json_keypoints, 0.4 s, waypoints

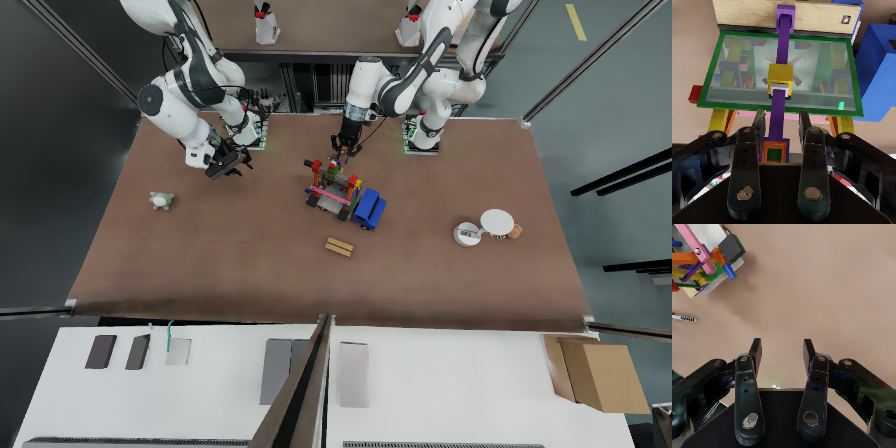R 430 -335 344, -10 20 -97, 52 -83 -22, 44. L 331 45 282, 40 -20 -89, 37 93 -5, 30. Camera 877 25 1053, -31 0 -95, -2 100 0
{"right": {"points": [441.6, -358.9, 460.6, 413.0, -308.7, 350.7, 446.1, -361.3, 336.6]}, "left": {"points": [282.8, 69.1, 389.0, 340.4, 67.6, 280.9, 322.0, 21.5, 283.1]}}

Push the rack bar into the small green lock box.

{"right": {"points": [331.7, -238.5, 388.0, 297.5, -203.2, 274.0, 351.0, -236.5, 265.4]}, "left": {"points": [272.5, 209.2, 452.5, 308.8, 220.7, 336.0, 307.6, 171.2, 341.4]}}
